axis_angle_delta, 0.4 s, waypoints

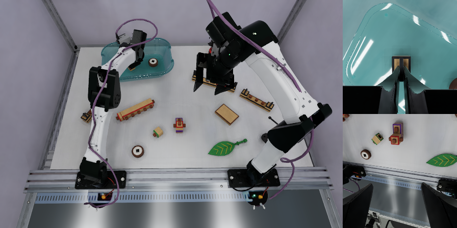R 240 -98 297, 22 29 -93, -1 -95 -30, 73. L 585 230 42, 56 43 -71, 60 -80 0, 6. Camera -165 17 872, 48 0 -88, -1 -100 -1

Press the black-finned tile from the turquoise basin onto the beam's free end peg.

right position: 0.0 0.0 0.0; gripper: 7.4
left position: -0.2 0.0 6.5; rotation: -0.40 -0.90 0.16 1.7; gripper: 0.0
